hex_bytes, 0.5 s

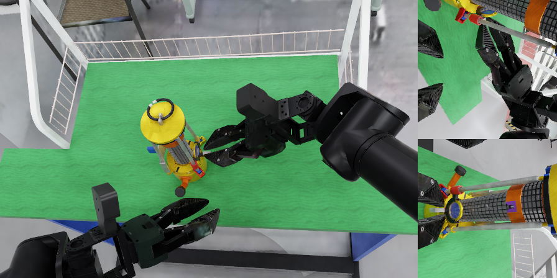R -129 777 308, -84 54 -1, 2 6 100, 14. L -119 752 183, 77 42 48, 64 -52 -57, 40. Camera 874, -15 91 39, 99 16 0

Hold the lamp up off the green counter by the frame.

80F7E46577E5850818D8C8DA7276E56D97F697133C
